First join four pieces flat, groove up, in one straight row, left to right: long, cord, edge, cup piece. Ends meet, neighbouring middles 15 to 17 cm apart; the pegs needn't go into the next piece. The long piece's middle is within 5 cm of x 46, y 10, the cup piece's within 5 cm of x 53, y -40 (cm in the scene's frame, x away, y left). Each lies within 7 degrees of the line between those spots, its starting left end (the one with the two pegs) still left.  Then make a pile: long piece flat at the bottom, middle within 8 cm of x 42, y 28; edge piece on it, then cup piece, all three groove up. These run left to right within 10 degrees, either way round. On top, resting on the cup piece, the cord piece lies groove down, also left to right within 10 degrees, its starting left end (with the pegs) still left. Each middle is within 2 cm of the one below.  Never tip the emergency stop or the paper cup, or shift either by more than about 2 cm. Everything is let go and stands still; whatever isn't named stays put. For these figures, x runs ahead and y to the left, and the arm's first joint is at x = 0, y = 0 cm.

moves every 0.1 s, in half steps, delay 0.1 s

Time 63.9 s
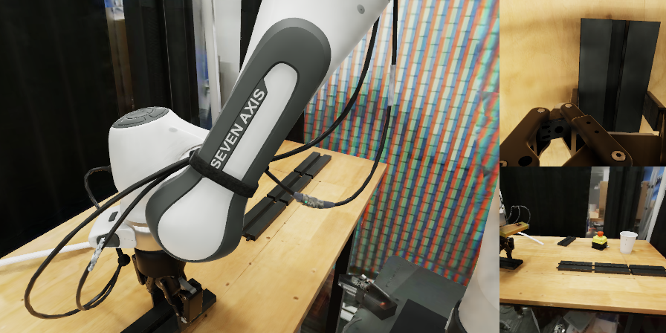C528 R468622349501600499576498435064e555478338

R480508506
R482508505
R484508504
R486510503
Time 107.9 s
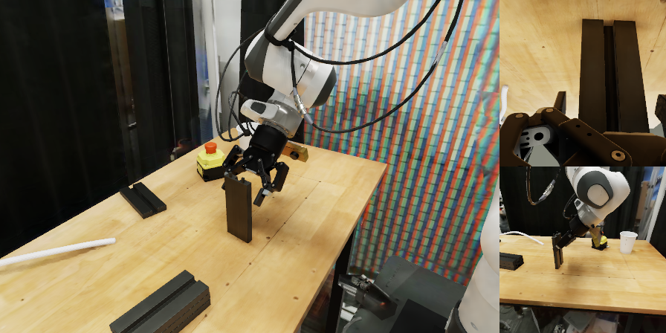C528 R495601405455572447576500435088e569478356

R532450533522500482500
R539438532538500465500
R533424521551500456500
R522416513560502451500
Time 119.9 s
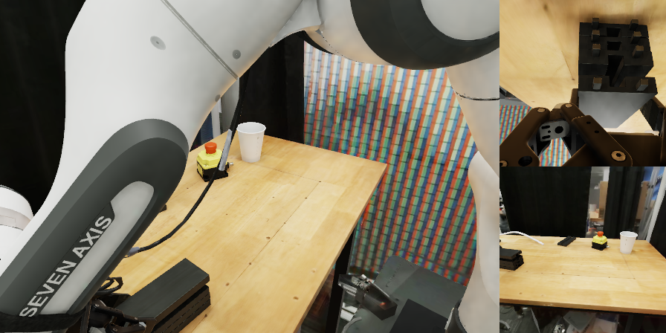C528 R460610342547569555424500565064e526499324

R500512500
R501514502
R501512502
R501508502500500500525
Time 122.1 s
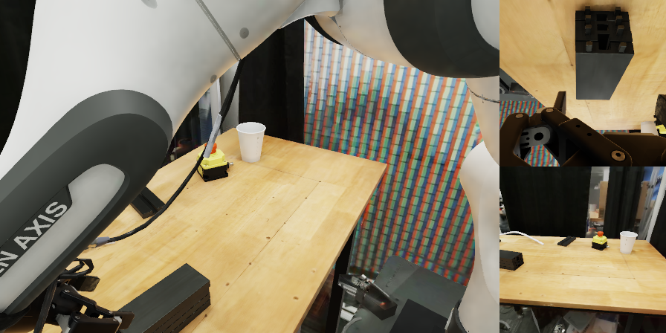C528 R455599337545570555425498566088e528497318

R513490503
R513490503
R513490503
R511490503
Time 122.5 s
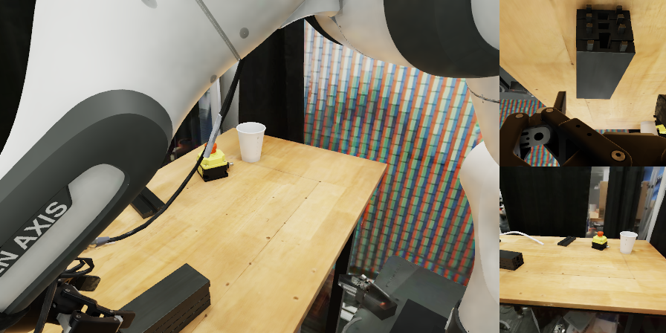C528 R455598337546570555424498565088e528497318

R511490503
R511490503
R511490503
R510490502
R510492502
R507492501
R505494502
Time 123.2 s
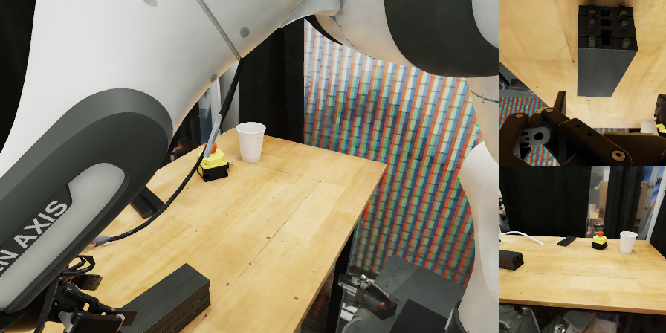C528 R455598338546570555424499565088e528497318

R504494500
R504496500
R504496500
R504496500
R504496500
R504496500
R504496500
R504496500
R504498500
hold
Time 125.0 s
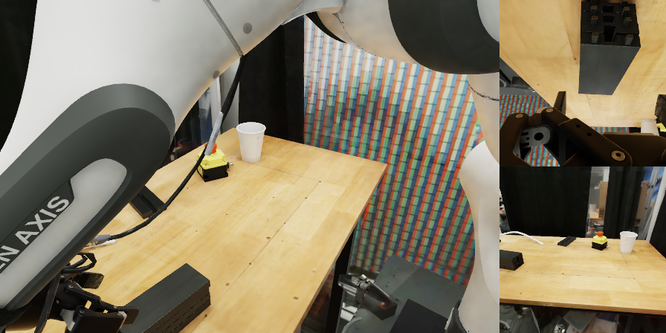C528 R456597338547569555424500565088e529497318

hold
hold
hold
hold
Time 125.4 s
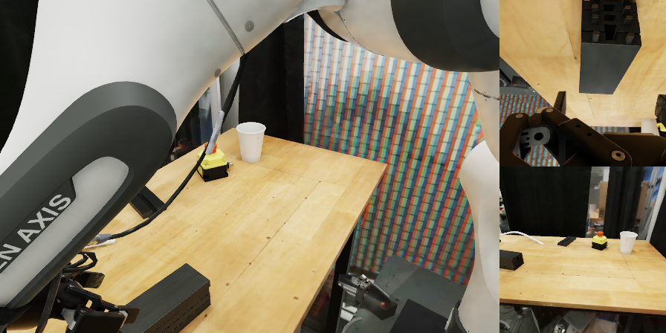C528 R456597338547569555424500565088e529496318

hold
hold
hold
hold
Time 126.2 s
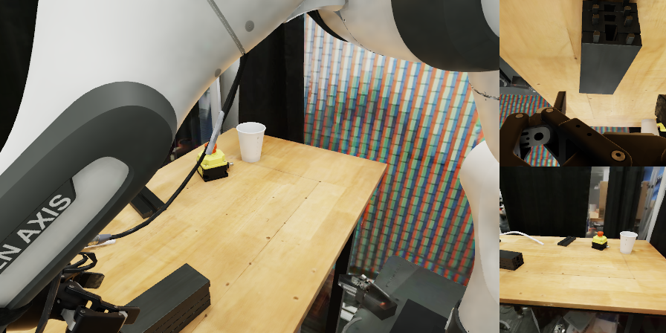C528 R456597338547569555424500565088e529496318

done
